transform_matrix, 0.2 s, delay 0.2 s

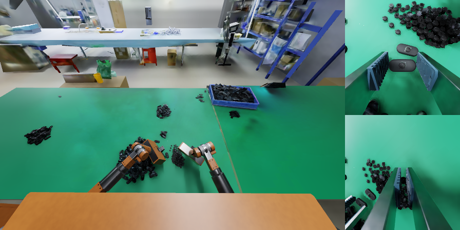R 429 -106 54, 41 4 -91, -55 -79 -28, 7. L 438 65 34, 27 -42 -86, -84 -55 0, 42. Base. Camera 60 -1 835, 69 0 -72, 0 -100 0
right matrix: 0.730 -0.549 0.408 0.429 -0.614 -0.788 0.038 -0.106 0.300 -0.278 -0.912 0.054; gripper: 0.007
left matrix: 0.472 -0.838 0.273 0.438 -0.724 -0.546 -0.422 0.065 0.503 0.002 -0.865 0.034; gripper: 0.042
base: 0.000 0.000 0.000

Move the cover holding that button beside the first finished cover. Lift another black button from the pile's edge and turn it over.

right matrix: 0.724 -0.555 0.409 0.428 -0.646 -0.753 0.122 -0.106 0.241 -0.353 -0.904 0.057; gripper: 0.003
left matrix: 0.417 -0.877 0.239 0.432 -0.757 -0.480 -0.443 0.060 0.503 0.004 -0.864 0.031; gripper: 0.040
